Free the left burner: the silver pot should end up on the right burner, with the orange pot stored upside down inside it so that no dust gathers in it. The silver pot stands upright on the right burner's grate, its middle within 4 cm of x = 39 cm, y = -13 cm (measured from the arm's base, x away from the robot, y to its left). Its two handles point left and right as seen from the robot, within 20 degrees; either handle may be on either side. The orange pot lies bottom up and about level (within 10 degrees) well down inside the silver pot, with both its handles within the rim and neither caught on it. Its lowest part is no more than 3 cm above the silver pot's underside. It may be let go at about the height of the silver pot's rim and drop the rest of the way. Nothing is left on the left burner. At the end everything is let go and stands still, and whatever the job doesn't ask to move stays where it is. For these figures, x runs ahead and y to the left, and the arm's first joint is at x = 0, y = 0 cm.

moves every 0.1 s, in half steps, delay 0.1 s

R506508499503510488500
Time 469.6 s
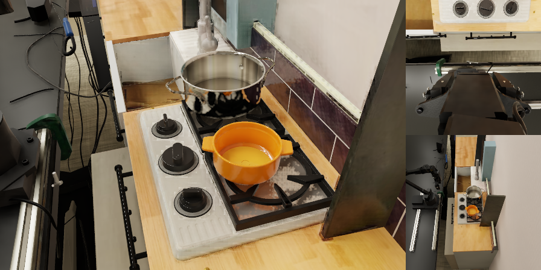C539 R445531348510600499474503597056

R513510499507522477500
R515514499510526474500
R513512497511528472500
R513514497511526472500
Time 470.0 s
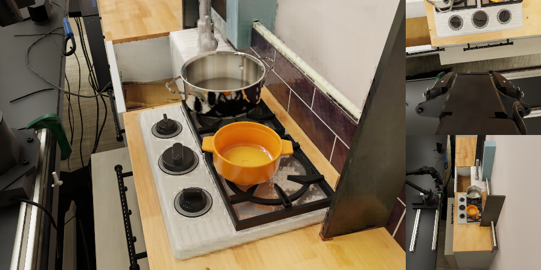C539 R448534348522597501487502599056

R513514497513526472500
R513512499515526471495
R515514499515528471495
R515514499517528473500
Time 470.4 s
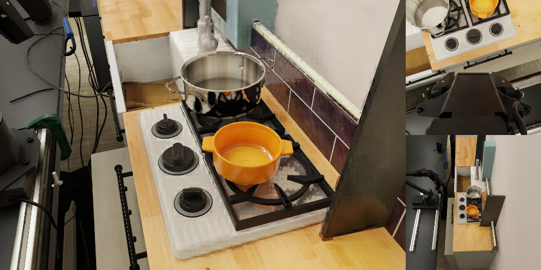C539 R452538347541591502506495600053

R515514499517524473500
R517514498517526473500
R517514498518526473500
R519516498518524473495
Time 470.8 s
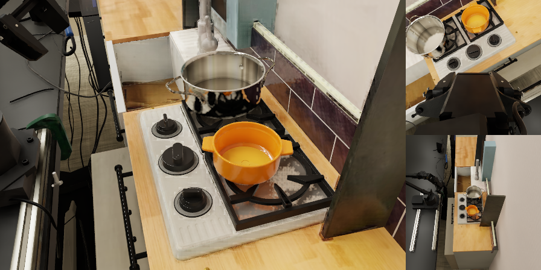C539 R456542346557582502522482596052

R519518496520526476495
R519518498522524476495
R519518496524522477500
R519518496525522479500
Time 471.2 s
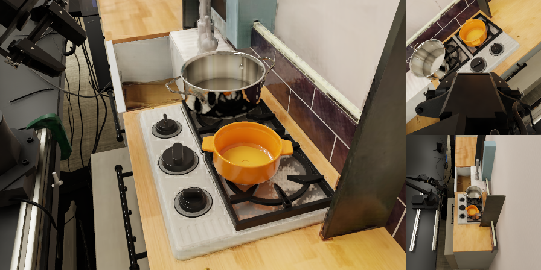C539 R460546345570571501534465587046

R522518493525526479500
R523520497527524482500
R523524497528524484500
R525528498530522486494
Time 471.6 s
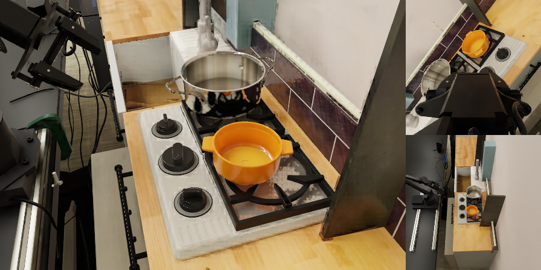C539 R465550344581559500541444572046

R527530498529520490494
R528530496530522493495
R528532496530522493500
R530536497532522495500
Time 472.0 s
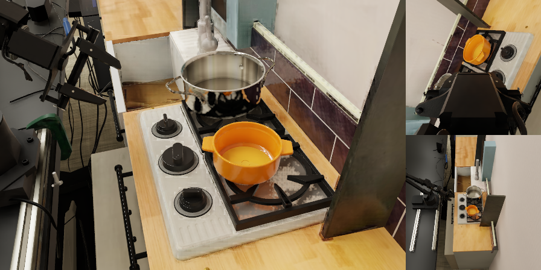C539 R471555343586551498544427552039

R530536497532520495500
R530538497532520495495
R531538499533520497495
R533540497530518497495
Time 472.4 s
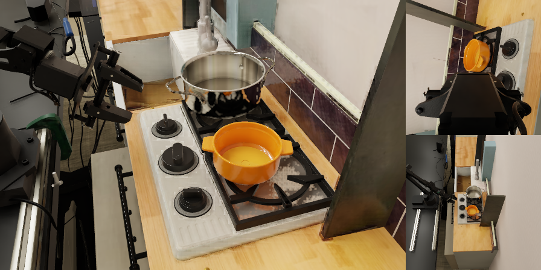C539 R478561341589546494546415525036

R534540496530520495500
R534538496523516497500
R531530499515510497500
R526524502511506498500
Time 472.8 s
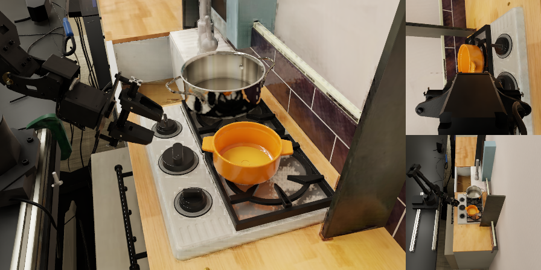C539 R483569339589544491545411504032

R526514502511506496500
R522508503509504496500
R520504503
R520502503
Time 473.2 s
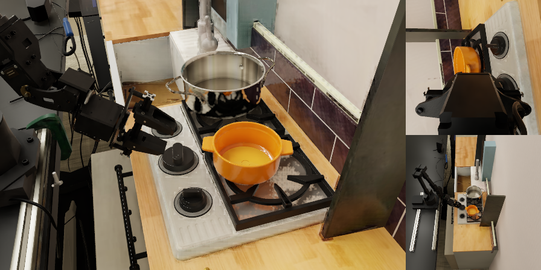C539 R486573339589544490544410498032

R520500503
R518500502
R520498503
R516496504
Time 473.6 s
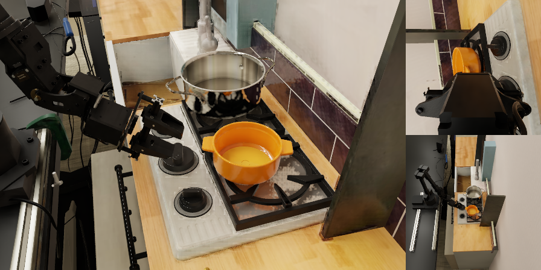C539 R489574339589544489544410497032

R510494502
R508492502
R508492502
R507494504
R507492504
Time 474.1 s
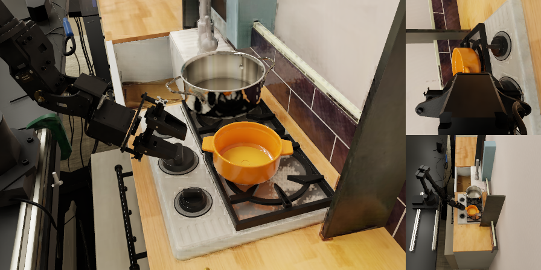C539 R490574339589544489544410497032

R506496501
R503496503
hold
hold
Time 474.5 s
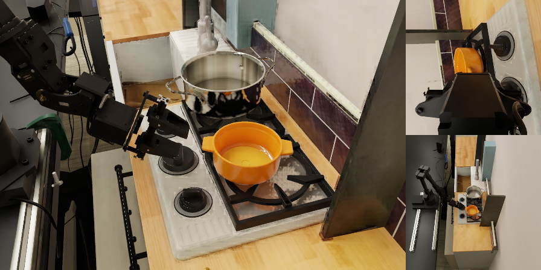C539 R490574339590543490543410496032

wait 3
R510502502500500500494
R518504502500500500494
R524510503500500502495
R530516505
R528514504
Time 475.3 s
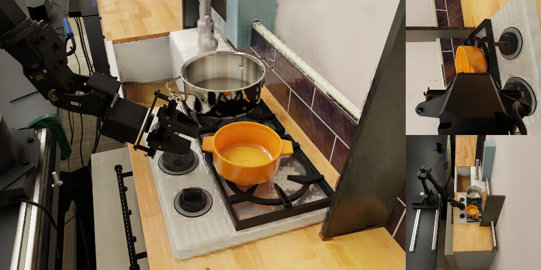C539 R494574339590543490542410496026

R522514501
R519510498
R515510497
R507506497500500502475
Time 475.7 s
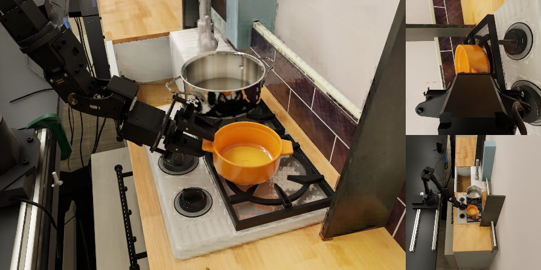C539 R499576340590543491543410496026

R502504499500500500475
R499504498500500502488
R497506497499500504488
R497506497499500504488
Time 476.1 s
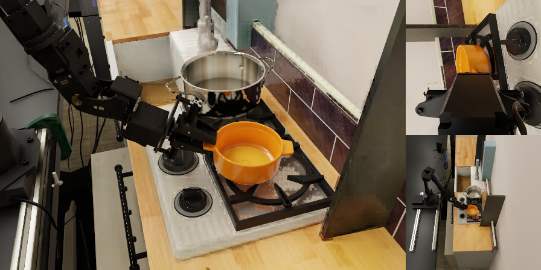C539 R500576340590542490542409495013

R503494497
R509484496
R519460498
R523440497
R513420497
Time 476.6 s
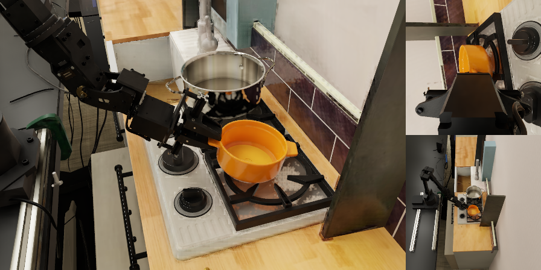C539 R502574340589545491545411496012

R500410498499502494492
R496424499500502492500
R502432500501500488500
R509446498501502486500
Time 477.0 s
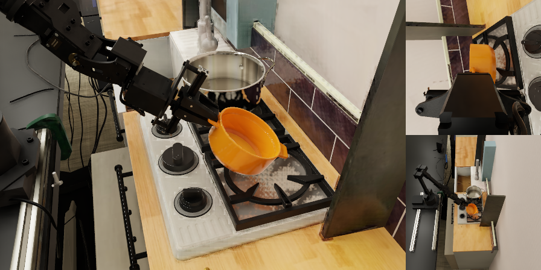C539 R501566340586551491551414497004

R509458496501502488496
R509468498500502490496
R507470497500502490496
R509468498503502488496
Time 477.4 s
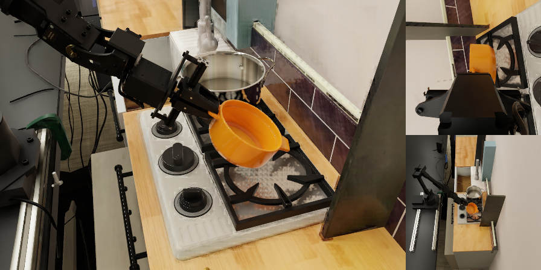C539 R502563340586550491550413497004

R509470498501502488496
R505476497500500492496
R502486499
R502492499
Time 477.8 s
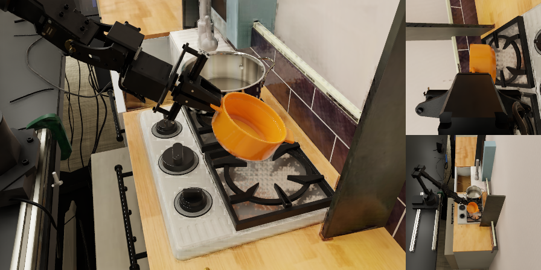C539 R502560340588547491547412496004

hold
R502496500
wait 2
R500500500481492502496
R500498500465484502496
R500498500439474504496
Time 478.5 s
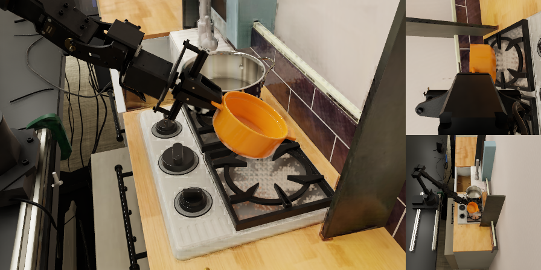C539 R503559340588547491547412507004

R500498498416464507496
R500498498414462507496
R500498498414462507496
R500498498412462506496
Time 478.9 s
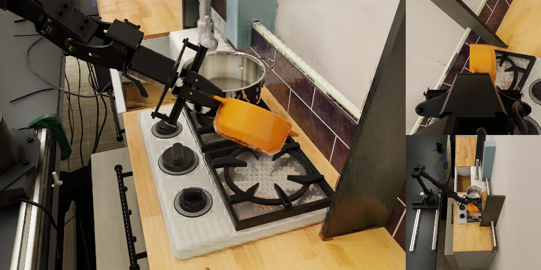C539 R503559340588546490540438567004

R500500500412460508496
R500500498410460508496
R500500500410460508496
R500502500410460508496
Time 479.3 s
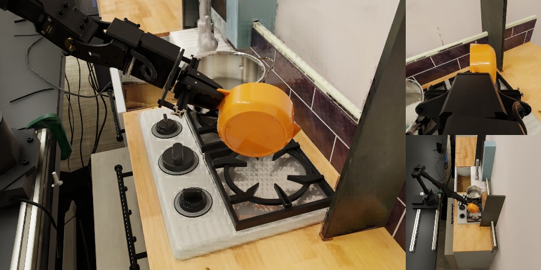C539 R503559340588546490513497599004

R500502500410460508496
R500500498429468506496
R499502498445476506496
R494486525470474507496
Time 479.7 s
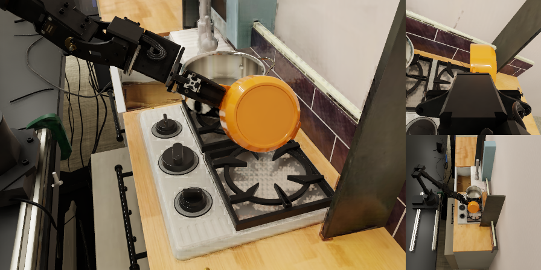C539 R503558340589545490483552584004

R490468553491468510496
R487458565491468512496
R488456569483468510496
R488466571483472512496
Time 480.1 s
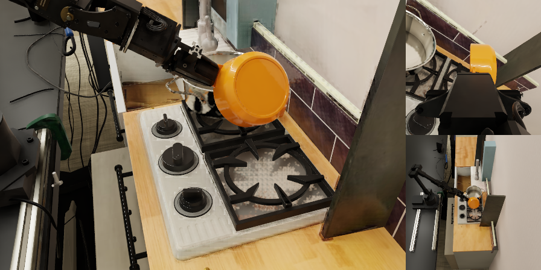C539 R501553348586552502462560571004

R488474571478476515496
R486484571470480514496
R486488571467480511496
R486494571465484508496
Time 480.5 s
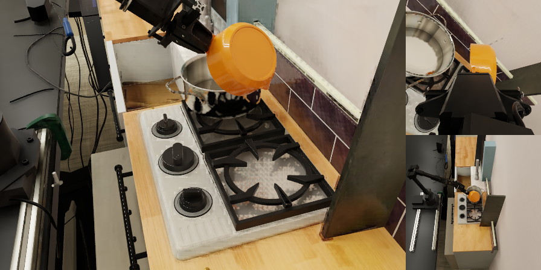C539 R500548359579561504447566554004

R486502569466486506496
R489514565462488504496
R488522559463492502496
R491518541473494502496
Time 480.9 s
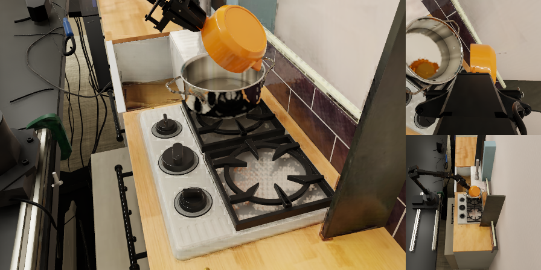C539 R498547371579561496444575534004

R492516535478494499496
R495516523474500496496
R495518521474500498496
R495516521478498499496
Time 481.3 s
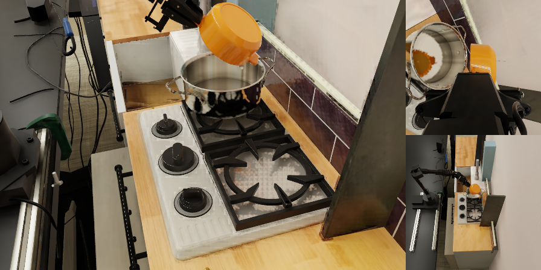C539 R497548377581558490445581522004

R496512516481498495496
R498512510483500494496
R496512507482502496496
R496516507481502495496
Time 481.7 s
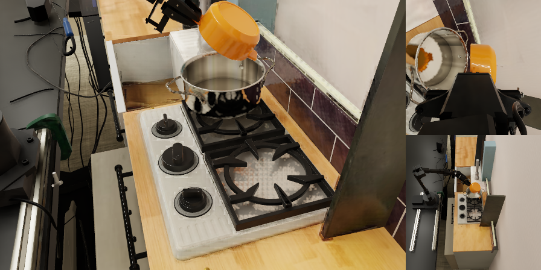C539 R496549381583554488447584514004

R497514505482502496496
R498510501486502499496
R497508495490504500496
R500504492490504498496
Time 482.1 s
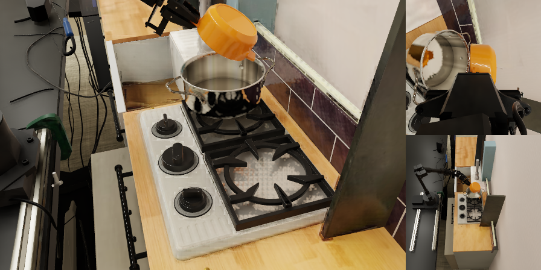C539 R496551383584553487448585509004

R500504492490504498496
R500504492490504500496
R500504492492504500496
R501504494
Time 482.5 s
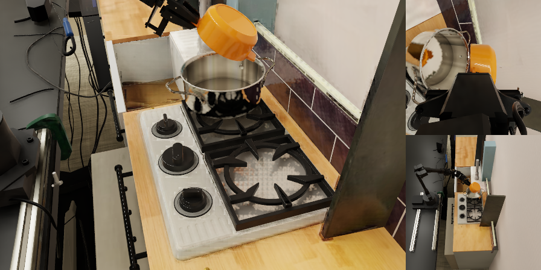C539 R496551383584552485449585508004

R501502496
hold
hold
hold
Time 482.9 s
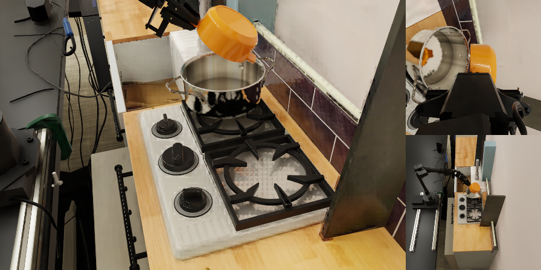C539 R496551382584552484449586508004

hold
R500512500
R498526501
R497546503
R493564503
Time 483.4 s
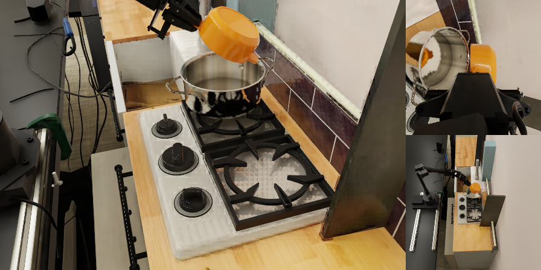C539 R497552383585550484450586508004

R493564504
R495560505497498503496
R498548501
R499542498497498505496
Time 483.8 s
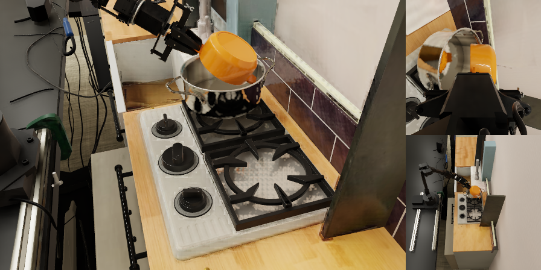C539 R496563383585549483451587509004

R499534498
R499530496
R499520494499500504514
R497514493499500504510
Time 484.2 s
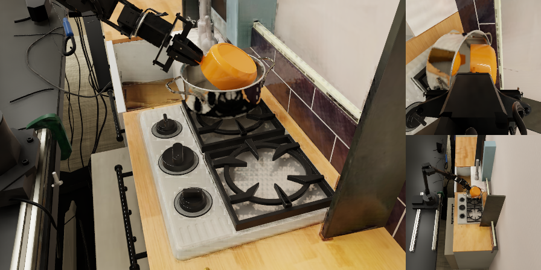C539 R497567384585550484451587507006

R496510493499502504506
R496512493
R494512492
R494512492
R485502494
R476490498
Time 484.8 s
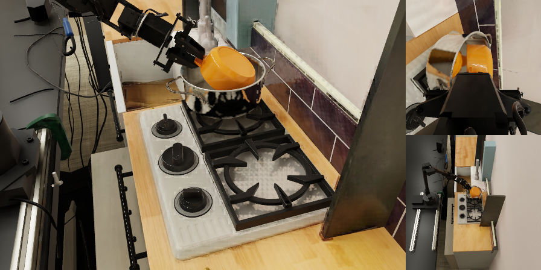C539 R497567384585550484451587507014

R477478503502510511500
R475474509502516519500
R485482511505520524500
R491490514508520528500
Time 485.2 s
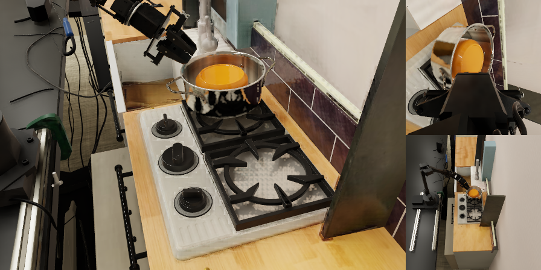C539 R493564383578558476443582511014

R493500511509518533500
R496504507512516536500
R497506503512516536504
R498510501512514536500
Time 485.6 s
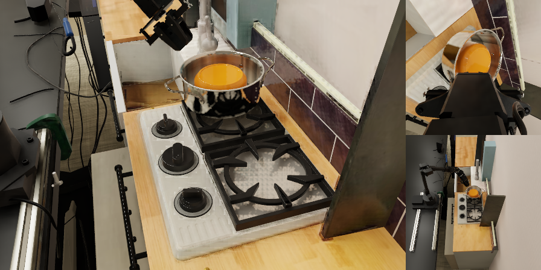C539 R491562387564573474430568520014

R500514498514512536500
R500514498517510535500
R500514498519510535500
R500516498520508538500
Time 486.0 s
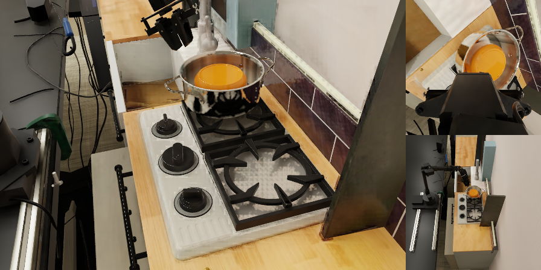C539 R490563389539590480416544532017

R502518499519506533500
R502516499518506529500
R501512496510504519500
R503510495504504507500
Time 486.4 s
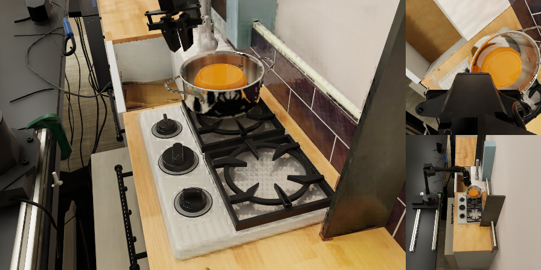C539 R489565389519598491410521537017

R500506498
R500506500
R500506500
R500508500
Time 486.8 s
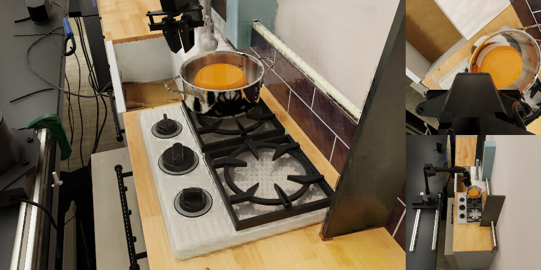C539 R489565389518598491410520538017

R500506500
R500504500
hold
hold
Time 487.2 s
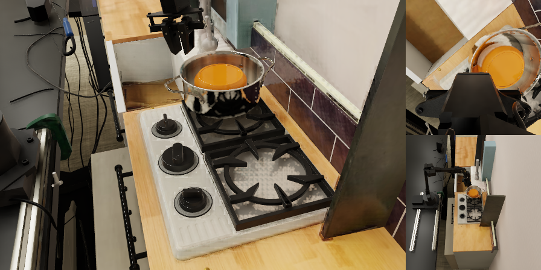C539 R489566389517598492410519539017

R500512500
R500524502
R500534502498502500500
R500538502
R498542500
R502540500500500500500
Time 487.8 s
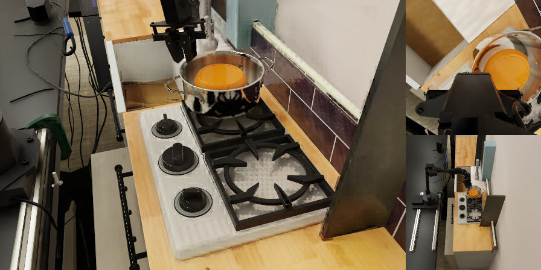C539 R490571390517598493410518540017

R502538499
R505534495
R503522495498500500482
R501510496498500500482
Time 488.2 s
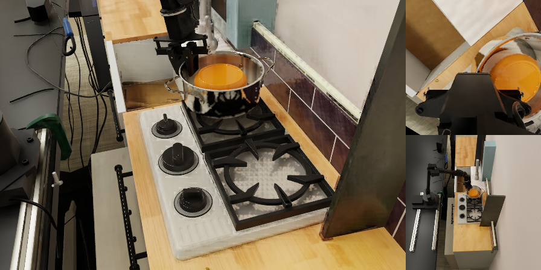C539 R491577390516598493410518540017

R499506498496500499492
R499504498498498500492
R499504498498498500492
R499496498
R498490500
R499474498
R500460500
R499452498
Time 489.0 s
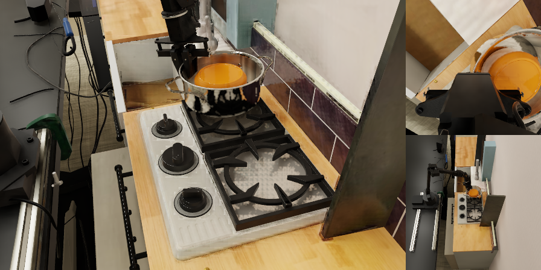C539 R491577389515599492411517541009

R498444500
R505444505503500495492
R508446508504500491492
R514450509507498489492
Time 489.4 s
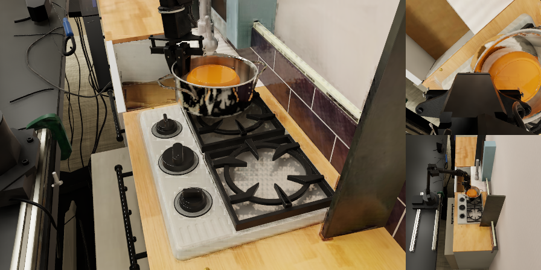C539 R488575387508599487410513541009

R516454510507498487492
R516456510509500486492
R516456510508500485492
R514458509507498487492
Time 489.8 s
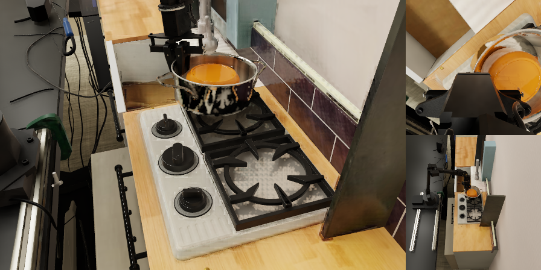C539 R487575387507599487409512540009

R514458509507498487492
R513466507507500489492
R507478504504500493492
R503492503
